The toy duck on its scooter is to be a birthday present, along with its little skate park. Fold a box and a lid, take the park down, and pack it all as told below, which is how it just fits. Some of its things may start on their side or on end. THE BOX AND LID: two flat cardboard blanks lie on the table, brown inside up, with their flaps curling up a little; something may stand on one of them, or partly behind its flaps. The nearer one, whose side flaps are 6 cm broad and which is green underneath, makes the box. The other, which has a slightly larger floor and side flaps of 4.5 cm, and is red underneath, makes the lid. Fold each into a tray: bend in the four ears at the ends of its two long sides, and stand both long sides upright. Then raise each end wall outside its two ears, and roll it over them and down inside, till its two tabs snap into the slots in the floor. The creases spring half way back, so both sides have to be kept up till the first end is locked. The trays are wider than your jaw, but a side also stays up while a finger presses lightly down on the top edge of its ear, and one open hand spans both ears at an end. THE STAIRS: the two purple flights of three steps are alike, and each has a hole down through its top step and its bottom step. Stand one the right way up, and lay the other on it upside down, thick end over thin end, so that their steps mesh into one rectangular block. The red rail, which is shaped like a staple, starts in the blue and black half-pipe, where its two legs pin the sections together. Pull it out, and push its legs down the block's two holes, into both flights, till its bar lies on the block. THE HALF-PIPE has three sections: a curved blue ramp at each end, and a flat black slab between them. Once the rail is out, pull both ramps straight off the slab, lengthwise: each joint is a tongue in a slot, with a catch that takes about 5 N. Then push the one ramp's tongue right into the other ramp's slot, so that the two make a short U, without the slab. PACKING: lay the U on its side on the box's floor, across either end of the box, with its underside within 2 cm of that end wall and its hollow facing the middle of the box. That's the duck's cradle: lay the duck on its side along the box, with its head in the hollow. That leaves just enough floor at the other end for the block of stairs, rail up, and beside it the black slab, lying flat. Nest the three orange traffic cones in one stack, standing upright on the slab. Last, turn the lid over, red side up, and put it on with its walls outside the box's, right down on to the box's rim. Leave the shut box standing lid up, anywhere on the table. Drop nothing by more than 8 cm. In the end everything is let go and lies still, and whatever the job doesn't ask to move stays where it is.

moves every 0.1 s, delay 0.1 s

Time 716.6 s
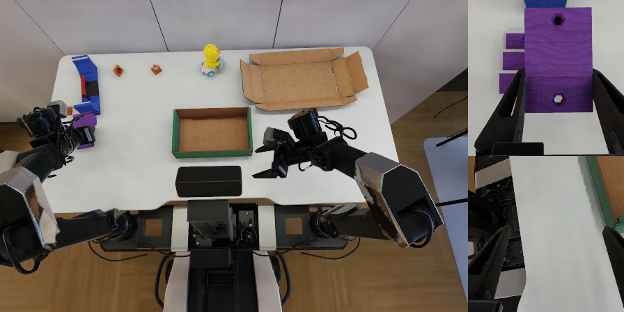C572 R513679304420560496515526595084 L380682332484576563597502523054

R508513492507496498500
R506515494509493497500
R507517493508494497500
R505511496504497498500
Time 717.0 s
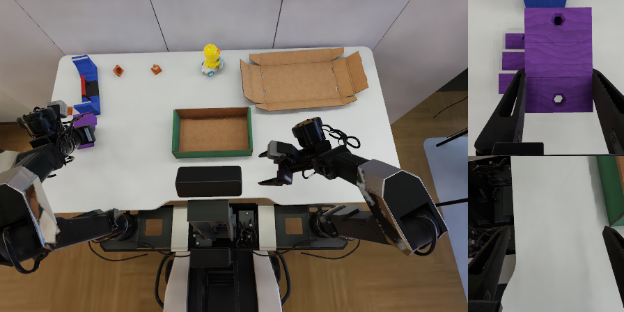C572 R516683301421562498507512599084 L380682332484576563597501523054

R503510497503497498500
R501510499504496499500
R501512498503496498500
R501512498503496498500
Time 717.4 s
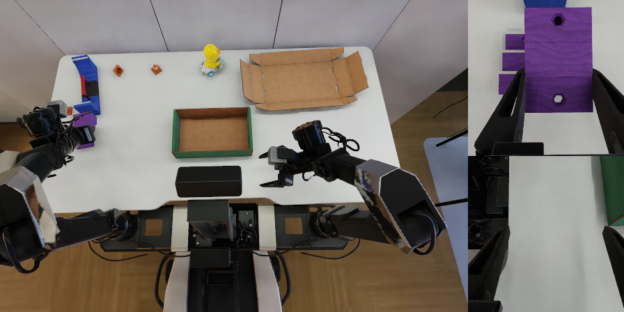C572 R517686301422562498501505600084 L380682332484576563597501523054

R501511498504496498500
R501511498503496498500
R501509497501498499500
R501506498
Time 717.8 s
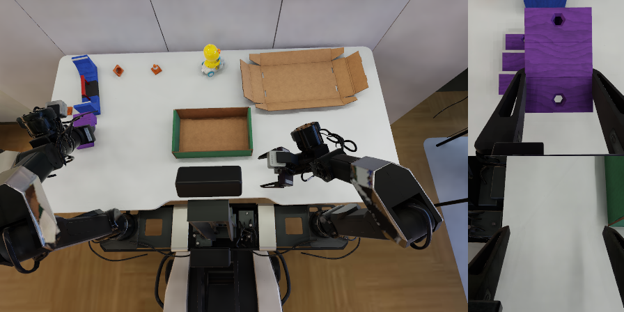C572 R517689301423563498496499600084 L380682332484576563597501523054

R501504498
R501503498
R500503498
R500503498
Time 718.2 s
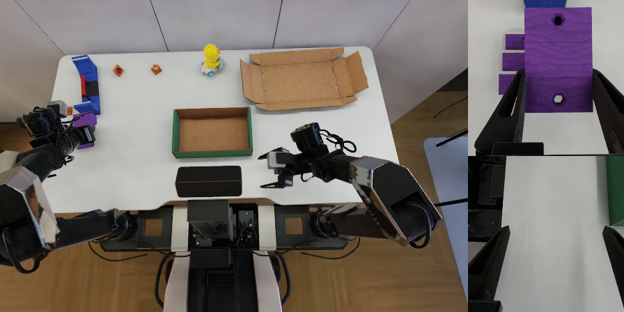C572 R517689301423563498496499600084 L380682332484576563597501523054

R500502499
hold
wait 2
L490502501
L479505502501501501490
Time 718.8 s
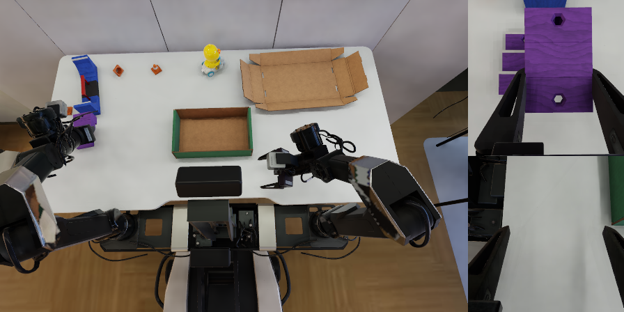C572 R517690300423564497496499600084 L380682332485576563597501522054

L472508501
L474509500
L483508499
L492510500
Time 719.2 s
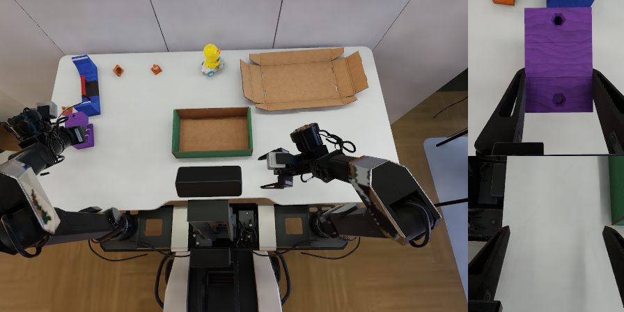C572 R517690300423564497496499600084 L371684333485575564598502522054

L498513500
L500512498
L501511497
L500509499
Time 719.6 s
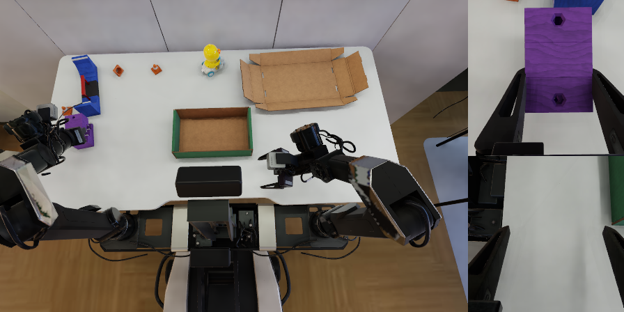C572 R517690300423564497496499600084 L370687333484575564598502522054

L500510499
L501510498
L501508497
L501507497
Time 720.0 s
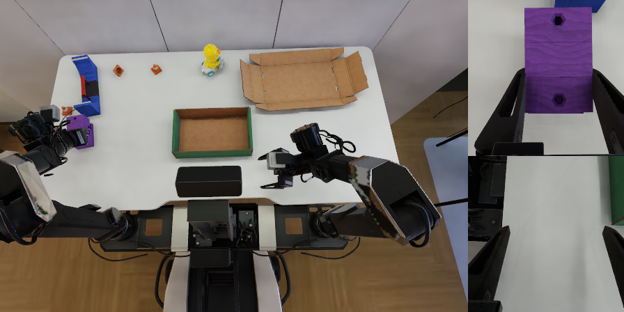C572 R517690300423564497496499600084 L370690333484575564598502522054

L501507496
L501507496
L500505497499501500516
L500503498499501500516
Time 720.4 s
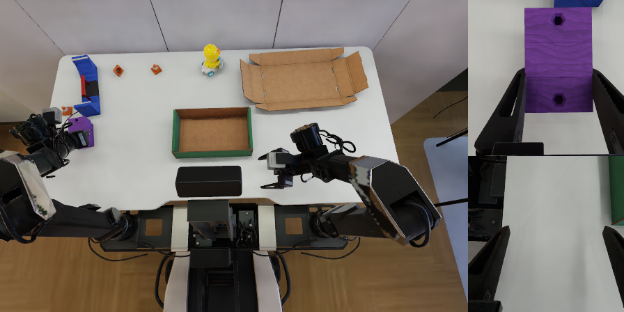C572 R517690300423564497496499600084 L370692333484575564598502522055

L500502498499500500514
L500502498
L500502498
L500502498
